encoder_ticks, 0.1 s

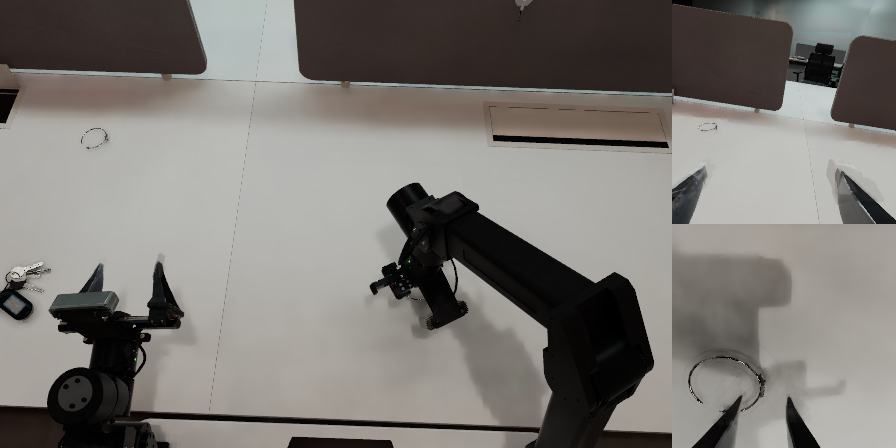R joints 31 109 77 -56 -6 -176, 294 -105 32, -6 11 -99, -46 88 12, 26. L joints 1 1 4 1 -2 -7, 244 312 199, 100 5 3, 5 -99 14, 86. Camera -2 17 875, 44 0 -90, 3 -100 1
2401,3285,2930,1408,1982,46,26,2063,2059,2097,2064,2027,1967,86

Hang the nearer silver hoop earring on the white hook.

2400,3290,2906,1441,1987,45,27,2063,2059,2097,2064,2027,1967,86
